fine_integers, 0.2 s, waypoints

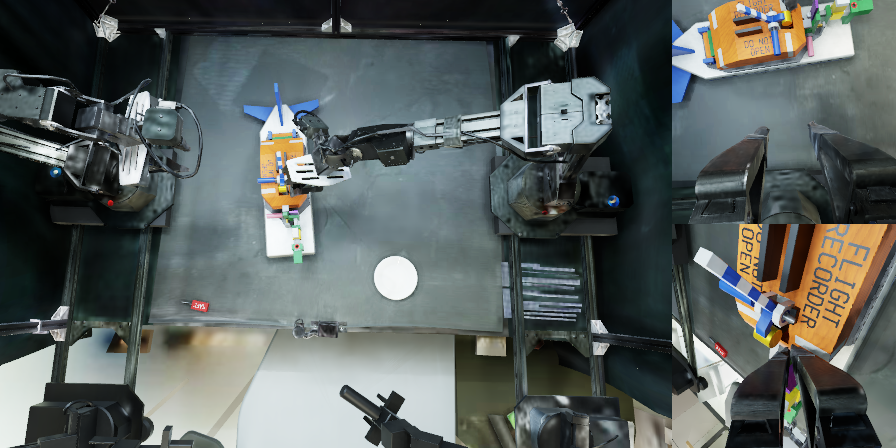R -25 79 110, -18 60 -78, 23 -75 -62, 0. L -6 266 257, 0 -48 -88, -100 1 0, 31. Camera -248 -16 963, 18 0 -98, 3 -100 0
-2476,7937,10964,-24434,-3686,1264,0,-610,26643,25714,19344,-19485,4961,3057

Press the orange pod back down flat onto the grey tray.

-2477,7379,8883,-24815,-3667,1336,40,-610,26643,25714,19337,-19497,4956,3040
